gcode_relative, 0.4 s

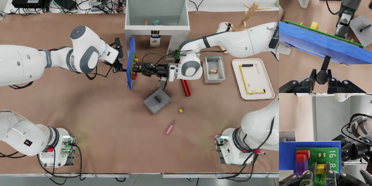R 366 45 222, 8 100 -2, -2 2 100, 20. L 382 140 211, 9 -36 -93, -97 -24 0, 23. Camera -89 21 1043, 35 1 -94, 0 -100 -1

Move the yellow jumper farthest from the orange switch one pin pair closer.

T1 G91 G1 X0.5 Y0.1 Z0.0 A0.0 B0.0 C0.0 S0.0
T2 G91 G1 X-0.1 Y0.4 Z0.0 A0.0 B0.0 C0.0 S0.0
